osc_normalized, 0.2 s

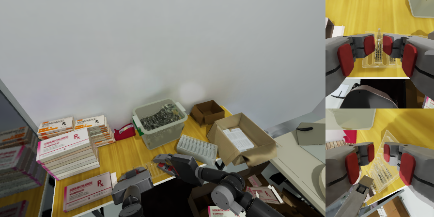R 516 21 37, 49 66 -57, -33 -47 -82, 29. L 455 139 42, 62 16 -77, 36 -93 10, 17. Base. Camera 79 -2 814, 75 0 -66, 1 -100 1

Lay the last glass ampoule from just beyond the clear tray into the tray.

[0.000, 0.000, 0.000, 0.000, 0.000, 0.000, 0.43, 0.028, 0.005, -0.020, 0.002, -0.015, 0.002, 0.70, 0.000, 0.000, 0.000]
